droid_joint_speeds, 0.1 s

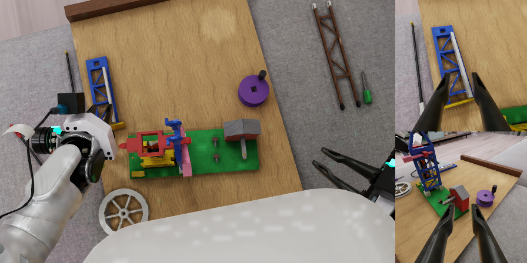R joints 16 -71 28 -21 43 4 -25, 208 -185 154, 72 65 -25, 67 -74 0, 18. L joints -50 36 -72 25 -78 15 10, 376 145 68, 71 -25 -66, -21 -97 15, 23. Camera 163 17 781, 19 -4 -98, -20 -98 0

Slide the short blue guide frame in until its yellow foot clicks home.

[0.00, 0.00, 0.00, 0.00, 0.00, 0.00, 0.00, 0.52, 0.01, -0.01, 0.01, 0.01, -0.01, 0.02, 0.00, 0.39]
